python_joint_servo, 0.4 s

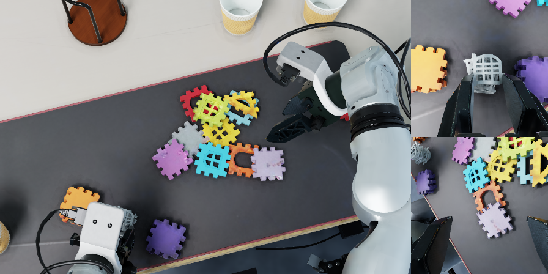R joints -87 -50 86 65 51 38 91, 335 -167 102, -3 66 -75, 66 -55 -51, 69. L joints -16 41 -13 -44 -89 71 52, 237 95 51, 62 -30 -73, -43 -90 0, 27. Camera 58 1 929, 32 -6 -95, -19 -98 0
right.servo_j([-1.525, -0.864, 1.494, 1.130, 0.882, 0.661, 1.592])
right.gripper.move(0.069)
left.servo_j([-0.285, 0.721, -0.228, -0.765, -1.547, 1.235, 0.912])
left.gripper.move(0.027)

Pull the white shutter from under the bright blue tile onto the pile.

right.servo_j([-1.539, -0.859, 1.535, 1.151, 0.931, 0.644, 1.604])
right.gripper.move(0.070)
left.servo_j([-0.273, 0.725, -0.222, -0.767, -1.525, 1.230, 0.902])
left.gripper.move(0.023)
